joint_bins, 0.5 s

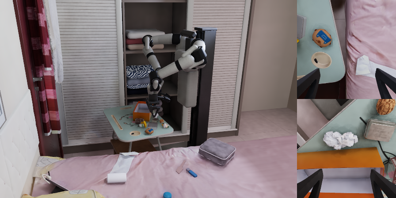R joints -89 26 -118 -125 -3 41 -44, 227 -56 117, 5 -14 -99, 60 79 -8, 67. L joints -80 59 -89 -96 -56 -55 -32, 356 238 183, 1 0 -100, 14 99 0, 79. Camera 927 1695 851, -33 -88 -34, -94 35 0

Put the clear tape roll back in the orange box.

94 166 109 116 115 87 132 192 128 128 128 128 128 128 128 226
